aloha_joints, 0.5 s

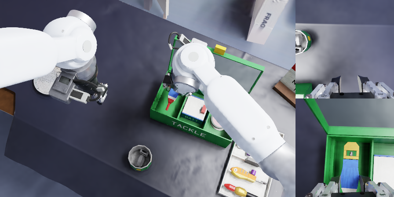R joints 20 79 -55 71 159 -33 74, 572 63 110, 16 12 -98, 6 -99 -11, 32. L joints -92 -65 140 -108 4 -46 22, 414 243 226, 1 0 -100, 1 100 0, 29. Camera 170 -13 1026, 35 15 -92, 38 -92 0
[-1.609, -1.137, 2.440, -1.890, 0.068, -0.803, 0.388, 0.32, 0.344, 1.373, -0.955, 1.240, 2.776, -0.579, 1.284, 0.35]

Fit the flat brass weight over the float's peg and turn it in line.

[-1.610, -1.136, 2.444, -1.892, 0.071, -0.802, 0.386, 0.32, 0.303, 1.391, -0.978, 1.201, 2.727, -0.586, 1.242, 0.22]
